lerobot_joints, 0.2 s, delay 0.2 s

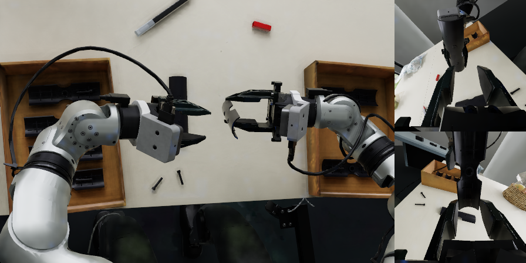R joints -64 -47 83 29 55 -43 44, 293 5 117, 4 99 -15, 91 3 41, 32. L joints -74 72 -99 15 -60 -60 -45, 264 64 150, 1 -97 -24, -87 11 -48, 36. Camera 161 223 847, 13 -21 -97, -2 -98 21
{"right_j1.pos": -63.8, "right_j2.pos": -46.8, "right_j3.pos": 83.4, "right_j4.pos": 28.7, "right_j5.pos": 54.7, "right_j6.pos": -43.5, "right_j7.pos": 44.2, "right_grip.pos": 39, "left_j1.pos": -73.7, "left_j2.pos": 71.7, "left_j3.pos": -98.6, "left_j4.pos": 15.0, "left_j5.pos": -60.3, "left_j6.pos": -60.1, "left_j7.pos": -44.9, "left_grip.pos": 43}

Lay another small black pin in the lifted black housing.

{"right_j1.pos": -90.8, "right_j2.pos": -67.2, "right_j3.pos": 95.2, "right_j4.pos": -11.8, "right_j5.pos": 52.6, "right_j6.pos": 11.9, "right_j7.pos": 35.6, "right_grip.pos": 26, "left_j1.pos": -83.3, "left_j2.pos": 57.6, "left_j3.pos": -102.3, "left_j4.pos": 30.9, "left_j5.pos": -53.9, "left_j6.pos": -58.1, "left_j7.pos": -72.6, "left_grip.pos": 30}
